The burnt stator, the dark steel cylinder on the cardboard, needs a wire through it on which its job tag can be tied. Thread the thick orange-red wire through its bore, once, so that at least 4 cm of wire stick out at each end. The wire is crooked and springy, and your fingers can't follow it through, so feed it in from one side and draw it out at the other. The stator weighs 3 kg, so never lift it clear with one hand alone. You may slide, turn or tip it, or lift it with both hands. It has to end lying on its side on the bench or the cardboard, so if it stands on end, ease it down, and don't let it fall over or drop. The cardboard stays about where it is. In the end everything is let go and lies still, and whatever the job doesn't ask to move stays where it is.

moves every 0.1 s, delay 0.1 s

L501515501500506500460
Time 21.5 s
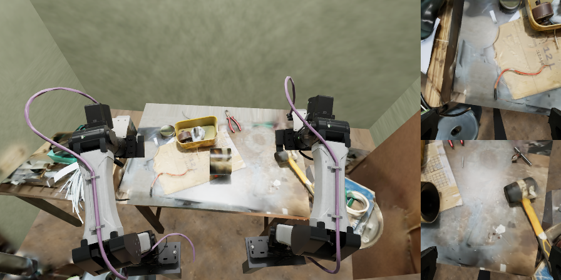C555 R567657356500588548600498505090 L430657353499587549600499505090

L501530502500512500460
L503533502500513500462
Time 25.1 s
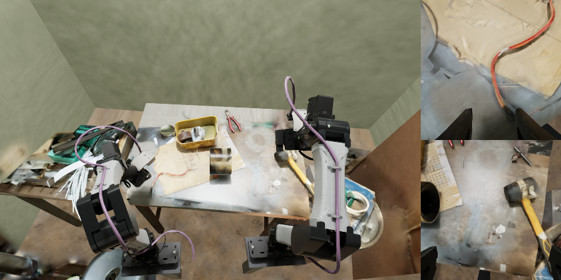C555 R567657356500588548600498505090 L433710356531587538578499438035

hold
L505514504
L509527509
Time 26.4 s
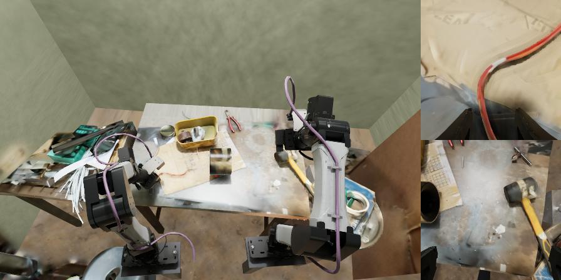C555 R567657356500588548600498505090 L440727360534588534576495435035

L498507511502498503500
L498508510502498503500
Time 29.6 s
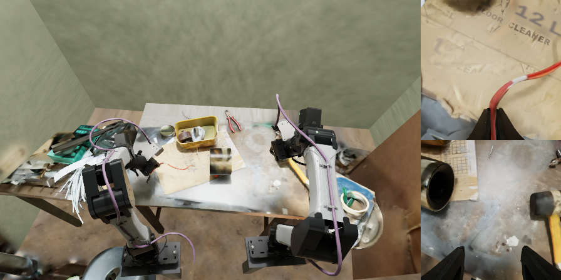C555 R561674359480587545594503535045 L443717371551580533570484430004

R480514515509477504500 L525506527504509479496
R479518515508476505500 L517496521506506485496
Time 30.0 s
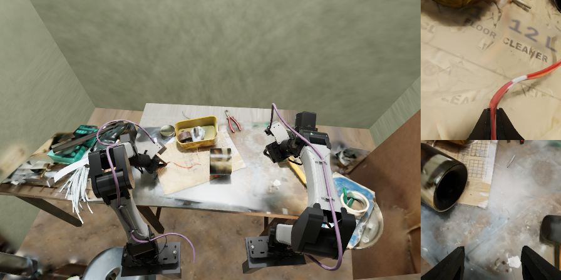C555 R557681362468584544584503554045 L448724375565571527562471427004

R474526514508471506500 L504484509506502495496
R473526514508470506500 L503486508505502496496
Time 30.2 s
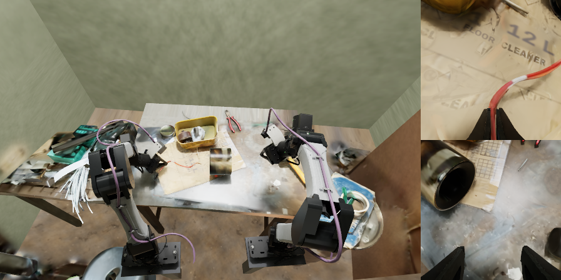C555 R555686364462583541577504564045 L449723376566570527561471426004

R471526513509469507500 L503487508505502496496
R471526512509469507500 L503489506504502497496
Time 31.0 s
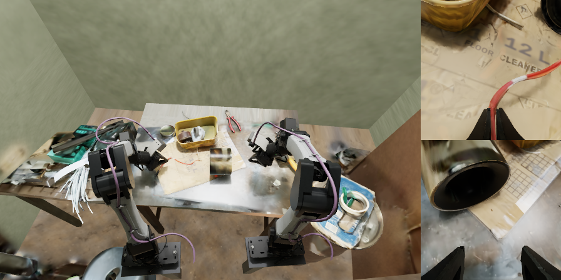C555 R545704371441577524540503592045 L450720378569566529559472424004

R485500505505487505500
R487498506505489505500
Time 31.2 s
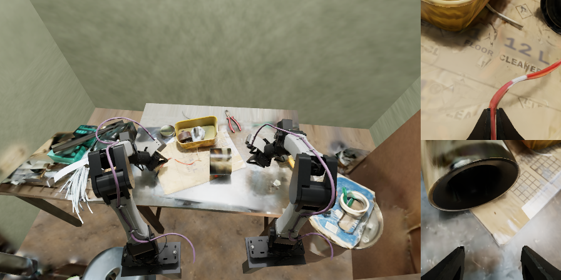C555 R543707372438576521534502594045 L450720378569566529559472424004

R487500505503489505500
R487502503502490506500
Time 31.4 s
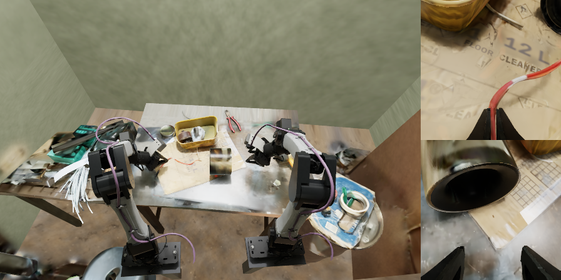C555 R543708373437575520530500595045 L450720378569566529559472424004

R487502502502491506500
R487501501501491506500
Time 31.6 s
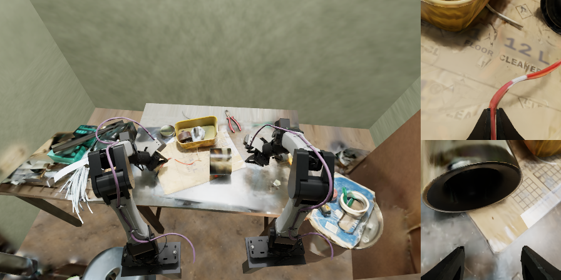C555 R542709374436575518526499597045 L450720378569566529559473424004

R487500502501491506500
R489499502501492505500
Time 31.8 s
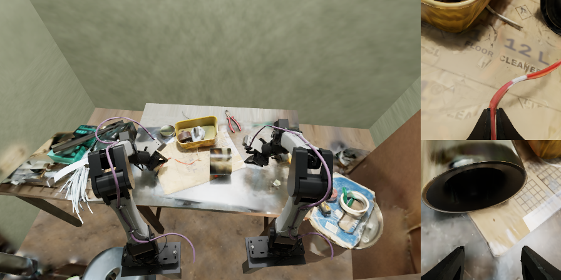C555 R541710374435574516523498597045 L450719378569566529559473424004

R490497500500494505500
R491495497499496505500
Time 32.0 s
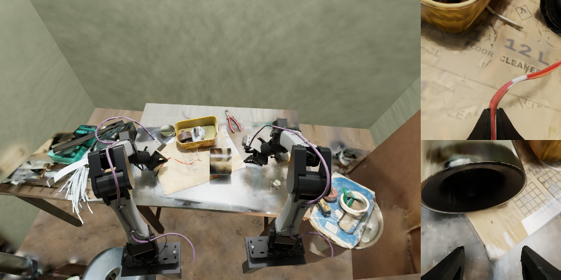C555 R540711375435574515520497598045 L450719378569566530559473424004

R492494497499497505500
R492494497498498505500
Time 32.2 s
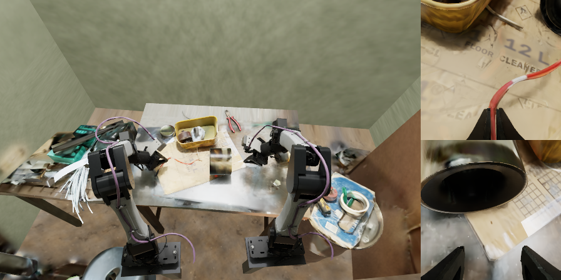C555 R540711375434574515519496598045 L450719378569566530559473424004

R492494497498498505500
R493495497498498504500
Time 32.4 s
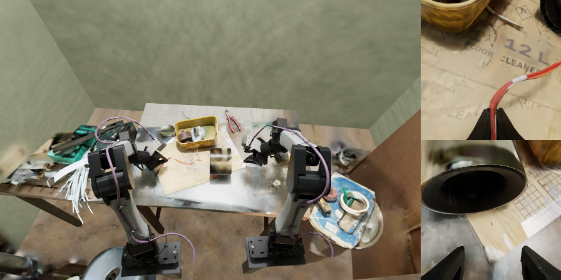C555 R540711375433573515518496598045 L450719378569566530559473424004

R495498497498499503500
R498499497
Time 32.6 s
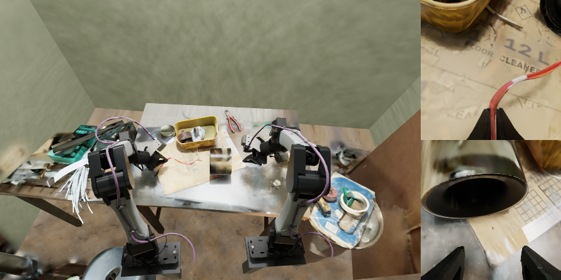C555 R539710375432572514517497598045 L450719378569566529559473424004

R499500498
hold
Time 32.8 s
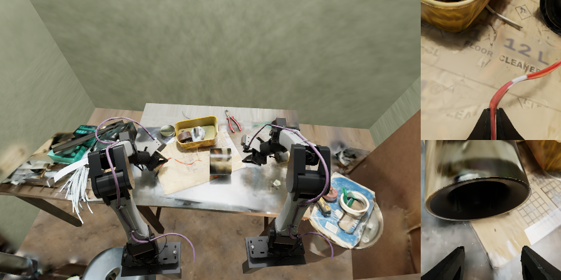C555 R538710375431571513517498599045 L450719378569566529559473424004

hold
hold
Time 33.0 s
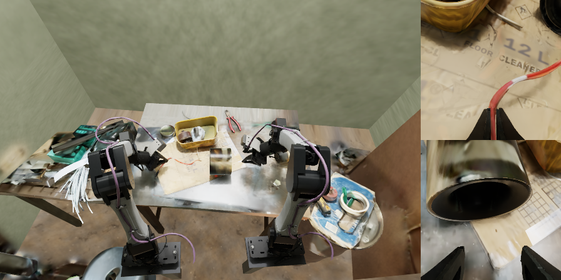C555 R538710375431571513517499599045 L450719378569566529559473424004

L511500501500498502496
L523500501500496503496
L536500502501496503496
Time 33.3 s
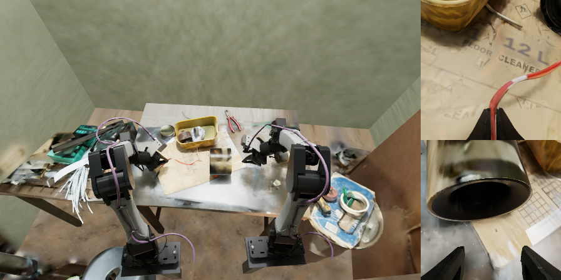C555 R538710375431571513517499599045 L452720377568567529559472424004

L539498507502497502496
L524498511503496501496
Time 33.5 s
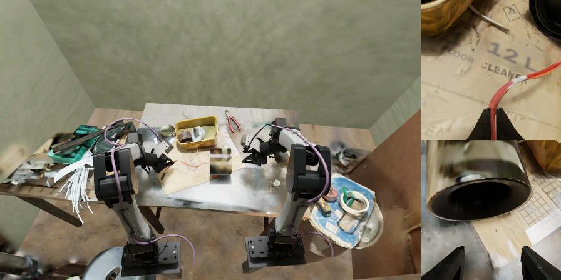C555 R538710375431571513517499599045 L459720375568568527559472424004

L523499512503495501496
L527499510503496501496
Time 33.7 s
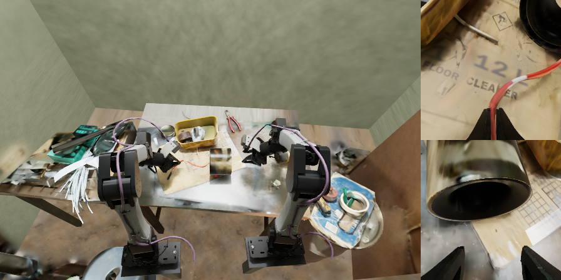C555 R538710375431571513517499599045 L465720375567569527559472424004

L521499510503496501496
L528497510503498500496
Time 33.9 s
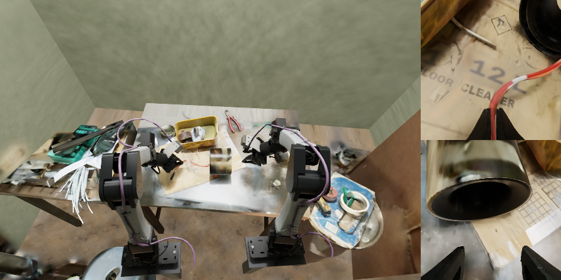C555 R538710375431571513517499599045 L469720375567569528560472425004

L529497511503497500496
L522497510503497500496
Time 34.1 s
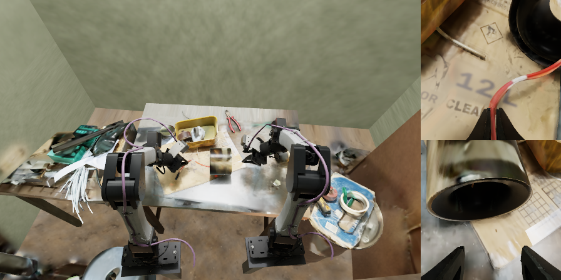C555 R538710375431571513517499599045 L474720376567569528560472425004

L523499508503497500496
L520500509504496500496
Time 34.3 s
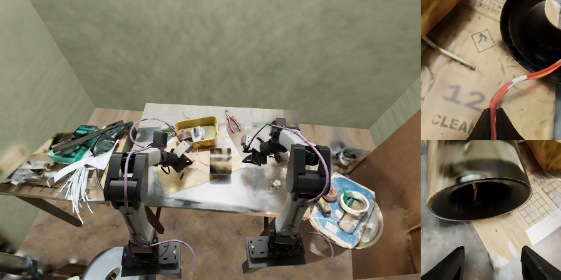C555 R538710375431571513517499599045 L479721375567569527560472425004

L520501509504496500496
L515499510504497500496
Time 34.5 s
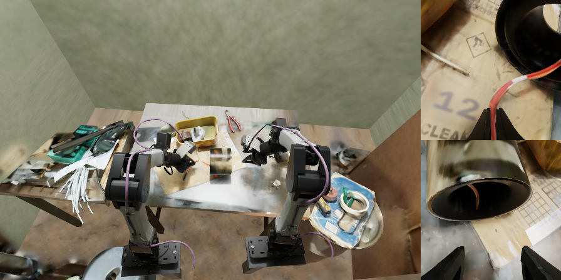C555 R538710375431571513517499599045 L482721375566570527561471426004

L512498511504498500496
L509499511504498500496
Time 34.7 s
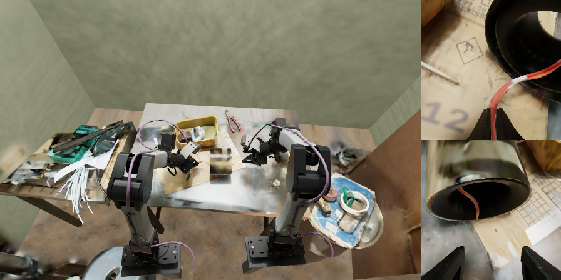C555 R538710375431571513517499599045 L485722375566570528561472426004

L510500509504498500496
L511501508504499500496
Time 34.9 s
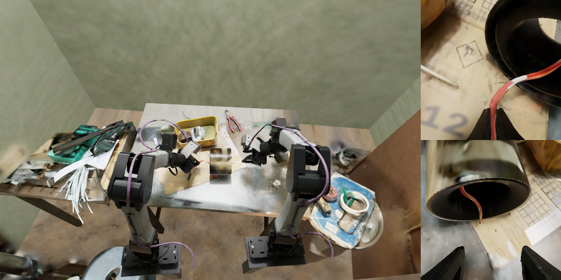C555 R538710375431571513517498599045 L486721376566570528561472426004

L510502507504499500496
L508503508503498500496
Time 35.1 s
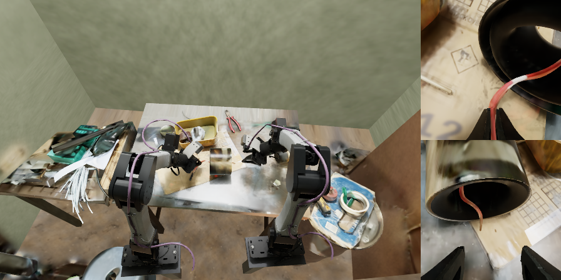C555 R538710375431571513517498599045 L488721376566569529561472426004

L508504507503498500496
L506504507503498500496
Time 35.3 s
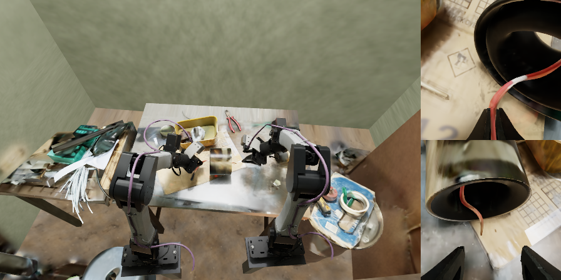C555 R538710375431571513517498599045 L490721376566569529561473426004

L504504507
L501503508
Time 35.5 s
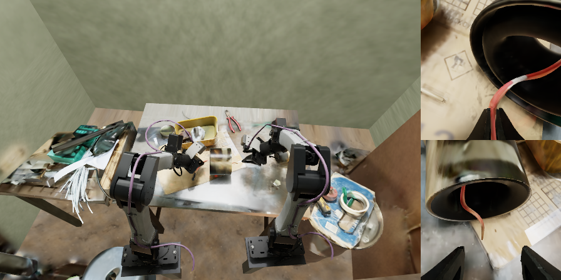C555 R538710375431571513517498599045 L491722375566569529562473426004

L500503508
L500503507
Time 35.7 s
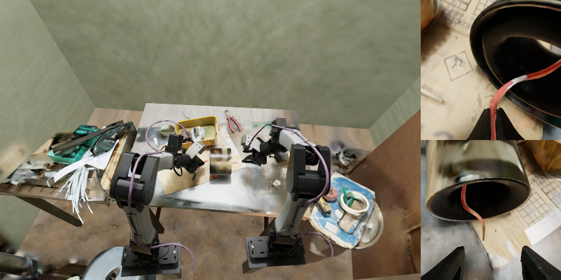C555 R538710375431571513517498599045 L491722376566569530562473426004

L500503507
L500504506
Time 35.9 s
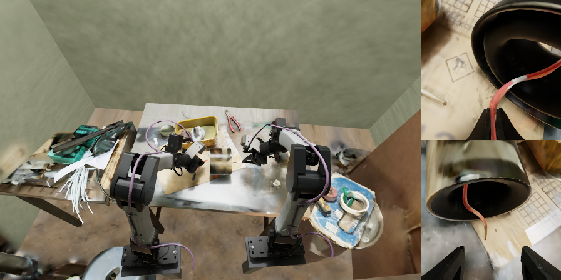C555 R538710375431571513517499599045 L491721376566569531562474426004

L500504504
L500504502
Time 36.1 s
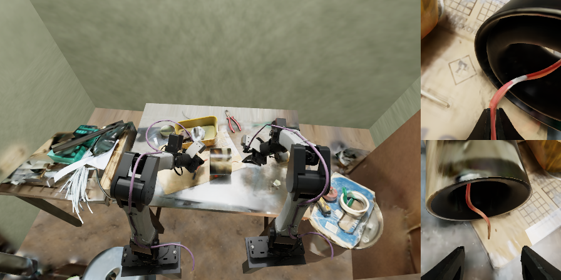C555 R538710375431571513517499599045 L491722377565569532562475426004

hold
hold
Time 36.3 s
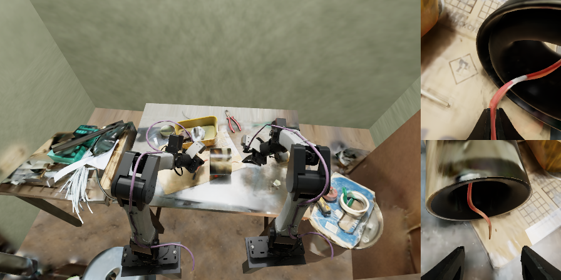C555 R538710375431571513517499599045 L491722377565569532563475426004

hold
hold
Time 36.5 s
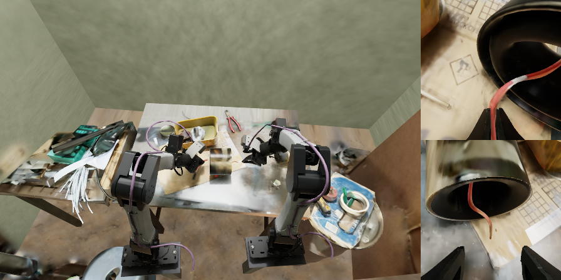C555 R538710375431571513517499599045 L491722377565569532563475426004

hold
R493510501500500500491
R487519502500500500491
R483523503500500500495
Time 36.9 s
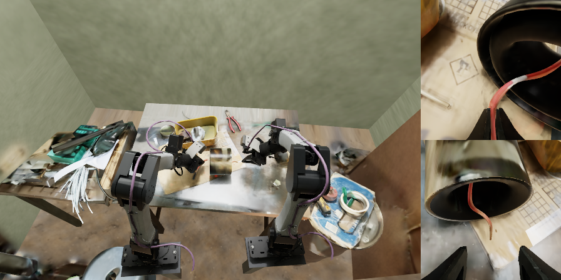C555 R537711374431571513517499599039 L491723377565569532563475426004

R489518506
R492515508
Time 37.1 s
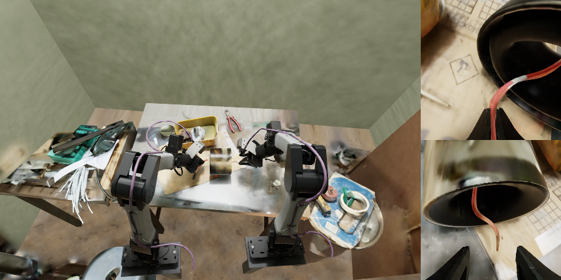C555 R534715373431571511515500599037 L491723377565569532563475426004

R494513509
R493514506
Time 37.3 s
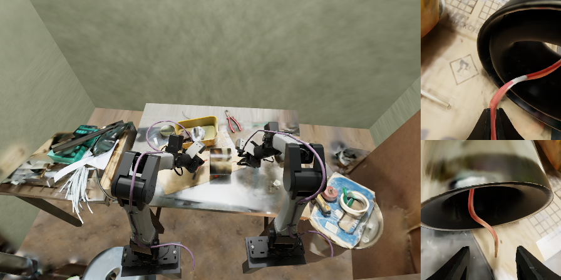C555 R533716374431571512516499599037 L491723377565569532563475426004

R493514505
R494512505
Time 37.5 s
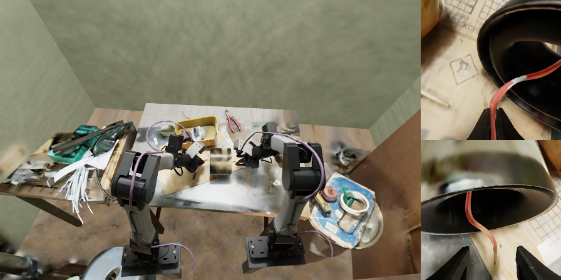C555 R531718374431571512516499599037 L491723377565569532563475426004

R495510505
R495510505
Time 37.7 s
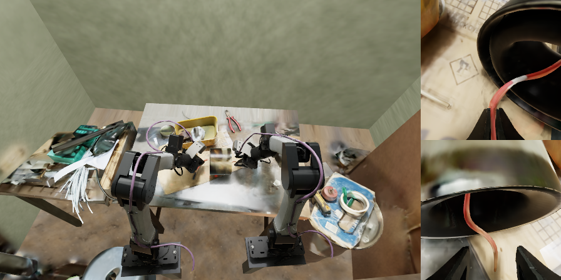C555 R530720375431571512516498599037 L491723377565569532563475426004

R495511504
R496510503
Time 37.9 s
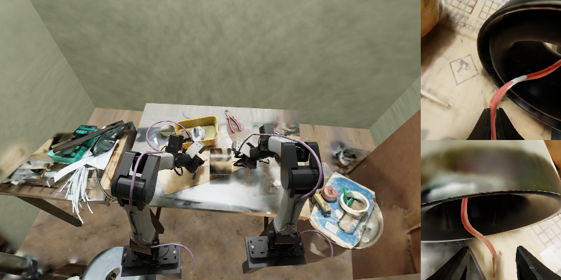C555 R530721375431571513516498599037 L491723377565569532563475426004

R498507503
R500505502
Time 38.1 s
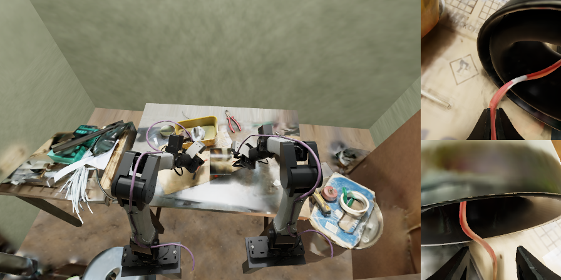C555 R529722375431571513516498599037 L491723377565569532563475426004

R500504502
R500504502
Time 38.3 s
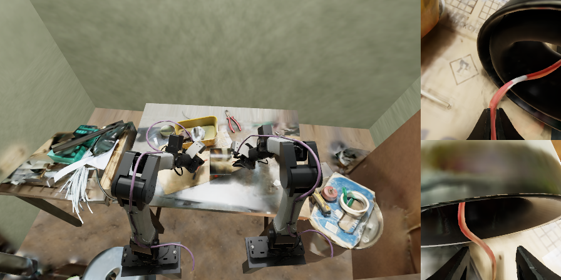C555 R529722375431571513516498599037 L491723377565569532563475426004

R500504501
R500503501
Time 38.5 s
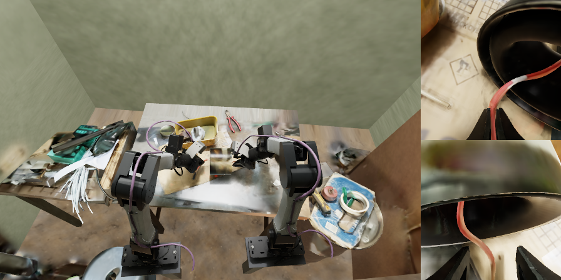C555 R529722375431571513517498599037 L491723377565569532563475426004

hold
hold
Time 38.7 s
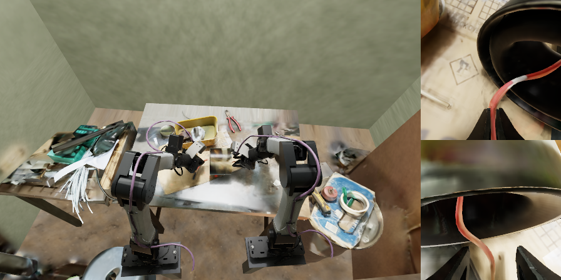C555 R529723376431571513517498599037 L491723377565569532563475426004

hold
hold
R500499500500500500464
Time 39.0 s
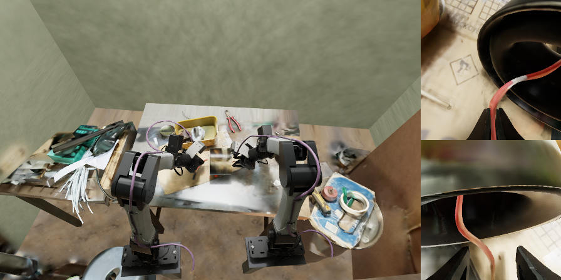C555 R529723376431571513517498599037 L491722377565569532563475426004

R500500500500500500464
R500500500500500500485
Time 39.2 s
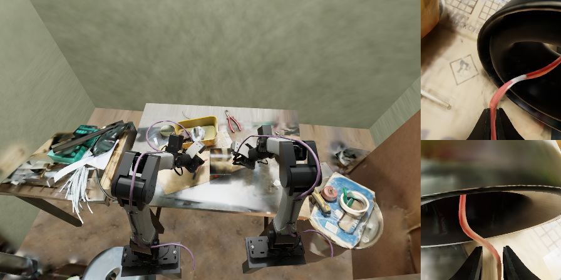C555 R529723376431571513517498599010 L491722377565569532563475426004

hold
hold
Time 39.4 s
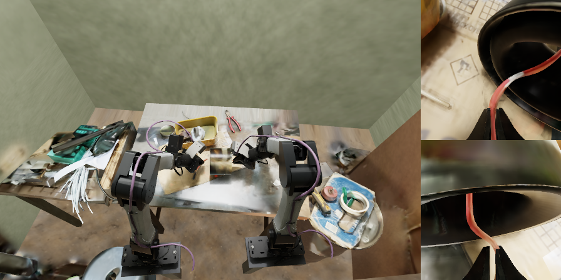C555 R529723376431571513517498599004 L491722377565569532563475426004

hold
L500500499500500500524
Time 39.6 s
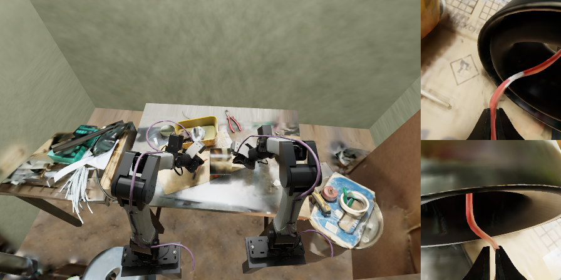C555 R529723376431571513517498599004 L491722377565569532563475426004

L500499500500500500524
L499499499500500500518
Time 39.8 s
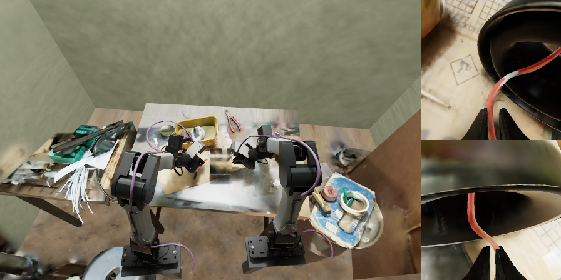C555 R529723376431571513517498599004 L491722377565569532563475426018

hold
L491487496
